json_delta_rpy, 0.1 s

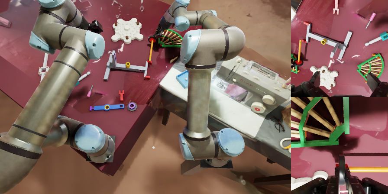R 745 18 89, 3 47 -88, -100 9 1, 13. L 421 324 383, 41 -5 -91, -21 97 -15, 87. Camera -198 44 975, 47 3 -88, 3 -100 -1

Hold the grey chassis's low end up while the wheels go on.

{"right": {"grip": 0.00}, "left": {"position": {"x": 11.8, "y": -13.2, "z": -16.2}, "rotation": {"roll": -2.5, "pitch": 1.9, "yaw": 3.6}}}
